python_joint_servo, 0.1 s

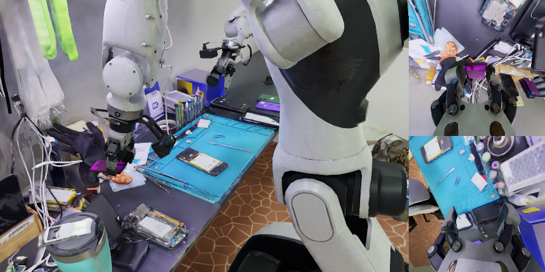R joints -132 39 110 -107 5 -30 20, 379 -201 136, 7 56 -82, 89 -40 -20, 96. L joints 121 68 -80 -122 94 -7 0, 352 373 125, 24 10 -97, -36 93 0, 44. Camera -136 791 549, 44 -75 -49, -87 -50 0
right.servo_j([-2.306, 0.680, 1.928, -1.862, 0.093, -0.520, 0.342])
right.gripper.move(0.096)
left.servo_j([2.106, 1.191, -1.394, -2.124, 1.642, -0.127, 0.006])
left.gripper.move(0.044)

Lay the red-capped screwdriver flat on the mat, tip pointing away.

right.servo_j([-2.366, 0.676, 1.992, -1.768, -0.051, -0.651, 0.213])
left.servo_j([2.037, 1.217, -1.410, -2.177, 1.615, -0.151, 0.022])
left.gripper.move(0.033)
